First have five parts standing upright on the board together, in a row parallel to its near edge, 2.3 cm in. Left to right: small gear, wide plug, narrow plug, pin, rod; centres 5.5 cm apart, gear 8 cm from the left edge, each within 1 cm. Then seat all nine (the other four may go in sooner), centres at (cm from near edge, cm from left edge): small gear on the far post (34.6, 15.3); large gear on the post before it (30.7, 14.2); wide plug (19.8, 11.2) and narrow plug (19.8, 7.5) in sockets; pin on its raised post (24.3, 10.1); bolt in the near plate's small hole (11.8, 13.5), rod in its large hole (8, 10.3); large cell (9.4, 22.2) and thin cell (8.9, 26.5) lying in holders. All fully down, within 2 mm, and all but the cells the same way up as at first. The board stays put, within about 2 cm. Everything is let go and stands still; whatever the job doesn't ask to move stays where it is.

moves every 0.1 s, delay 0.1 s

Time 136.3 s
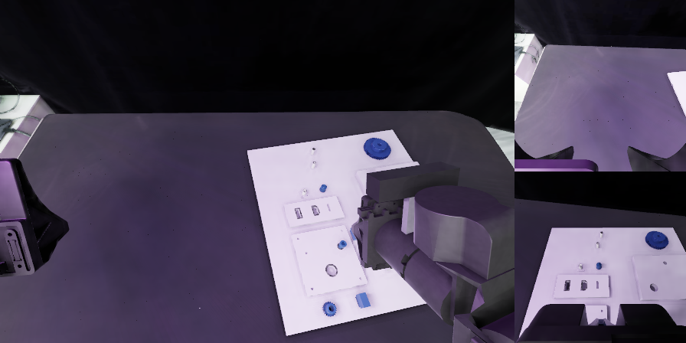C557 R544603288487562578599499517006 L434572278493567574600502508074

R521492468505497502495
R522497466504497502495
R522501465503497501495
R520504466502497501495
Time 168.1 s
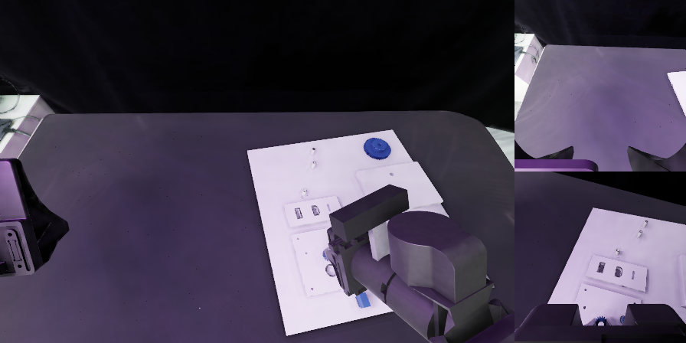C557 R532610286468565568590500543012 L434572278493567574600502508074

R501478552506502502490
R505482552504504501490
R508485552502506501490
R508487546501507501490
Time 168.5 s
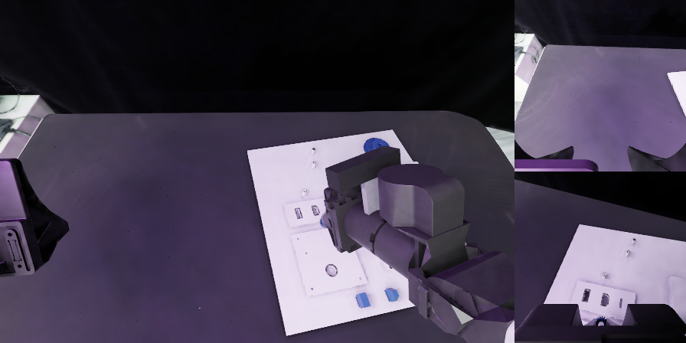C557 R532608300471564571592500538012 L434572278493567574600502508074

R509488545501507500490
R509489544501506500490
R509491544500506500490
R511492545499507500490
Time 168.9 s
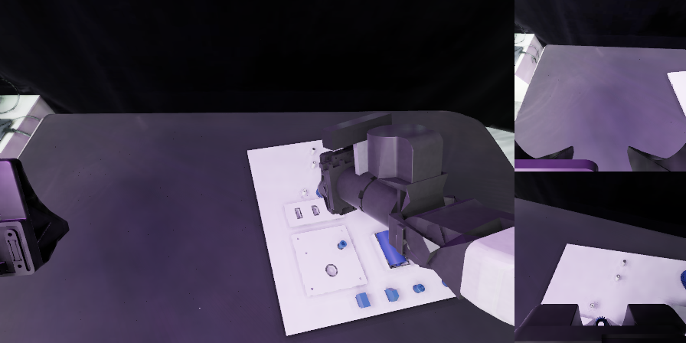C557 R532606315473562574594500534012 L434572278493567574600502508074

R512493544498508500490
R512494542498508500490
R513497541498508500490
R514499541497508499490
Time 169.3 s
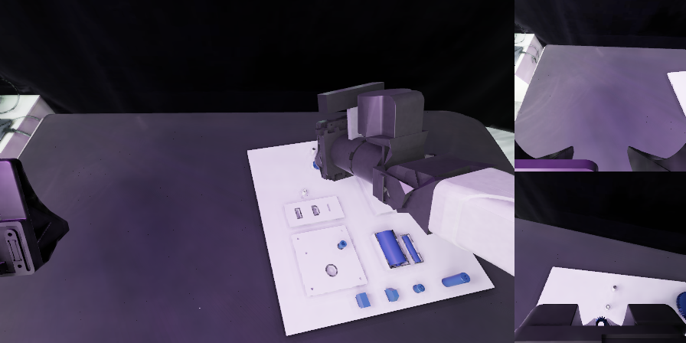C557 R532605329476560576596500530012 L434572278493567574600502508074

R514500537497507499490
R514502533497507499490
R515504526497506499490
R514505522496506499490
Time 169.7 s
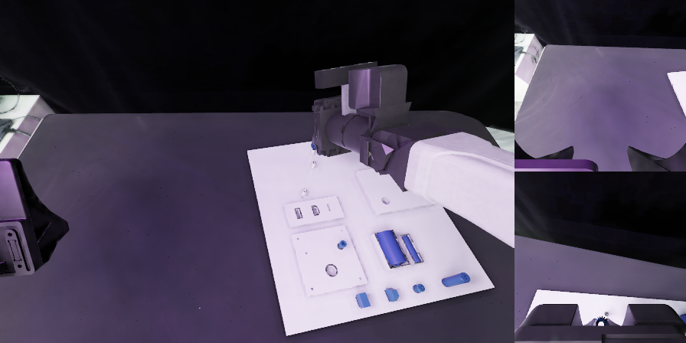C557 R533605341479559578597500525012 L434572278493567574600502508074

R513509512496505499490
R512512505497504499490
R511513501497503499490
R511515501497503499490
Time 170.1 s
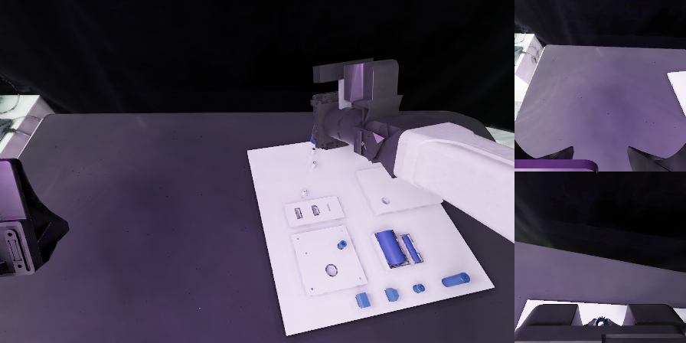C557 R533607344481560578597500524012 L434572278493567574600502508074

R511514500498503499490
R508512500498502500490
R505509500
R502507501499501500490
